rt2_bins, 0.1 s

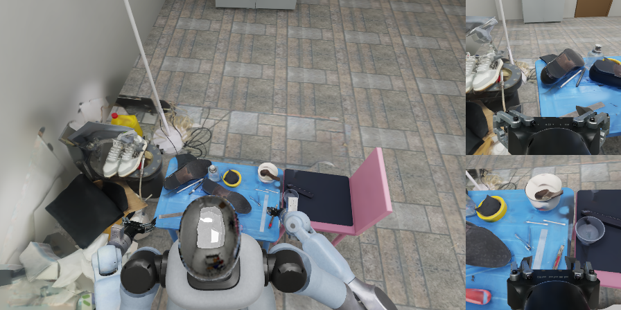R 331 -263 87, 52 12 -85, -1 -99 -15, 63. L 292 334 139, 77 -21 -60, -26 -97 0, 103. Camera -138 -39 1348, 52 -2 -85, -2 -100 1

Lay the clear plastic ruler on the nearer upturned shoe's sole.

0 130 136 125 125 138 122 136 128 128 128 128 128 128 0
